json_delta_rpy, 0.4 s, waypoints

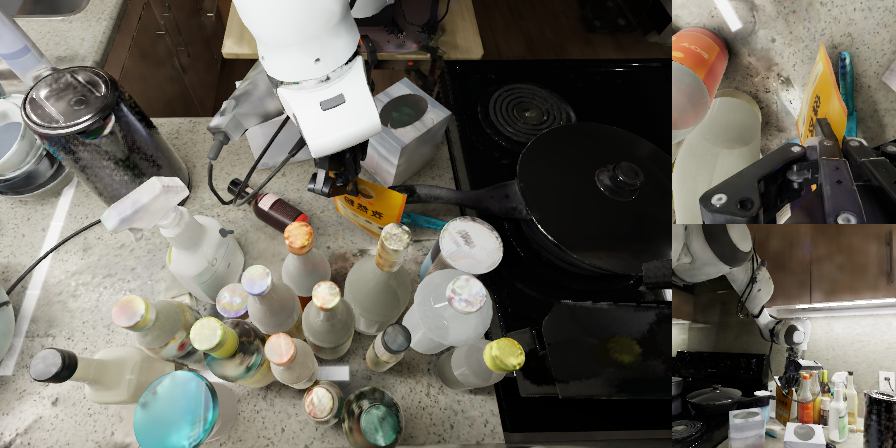R 669 -33 169, 4 20 -98, -90 43 5, 2. Camera 936 -54 592, -45 0 -90, 0 100 0

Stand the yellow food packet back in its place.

{"arm": {"position": {"x": 31.2, "y": 14.1, "z": -23.8}, "rotation": {"roll": 0.0, "pitch": -0.4, "yaw": 5.5}, "grip": 0.00}}
